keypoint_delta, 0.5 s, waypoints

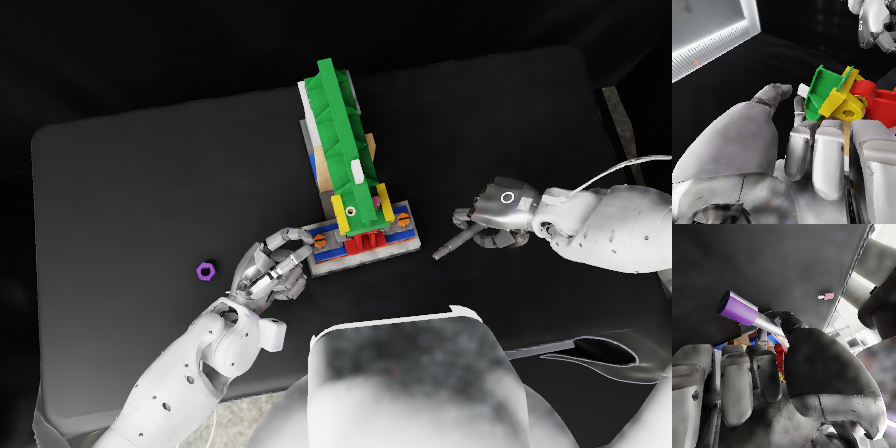R 246 994 222, -18 98 -8, 68 6 -73, 15, tips -40 -84 193, -39 -109 194, -23 -78 94, -2 -80 88, 17 -86 79. L -42 850 172, 83 -48 27, 15 67 73, 11, tips -47 86 187, -47 106 188, -27 82 91, -7 83 86, 12 89 76. Camera 1101, 0 97 23, 100 0 0

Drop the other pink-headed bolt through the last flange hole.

R504515572508498526470497525t500500500i500500500m500500500r500500500 L500500500501503503499497497t500500500
